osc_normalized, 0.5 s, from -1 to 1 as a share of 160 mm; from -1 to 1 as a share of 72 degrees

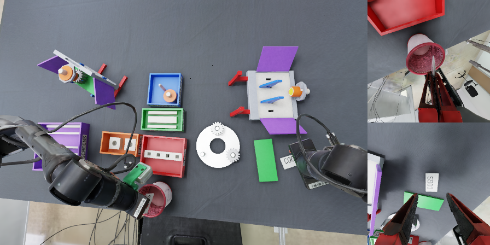R 265 -401 67, 0 0 -100, -95 -33 0, 52. L 150 5 134, -37 -21 -91, -30 -89 33, 2. Camera 297 -210 676, 13 19 -97, 1 -98 -19

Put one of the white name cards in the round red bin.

[-0.001, -0.002, -0.002, 0.002, -0.001, -0.002, -0.22, 0.041, 0.006, -0.043, 0.005, 0.004, 0.002, 0.63]
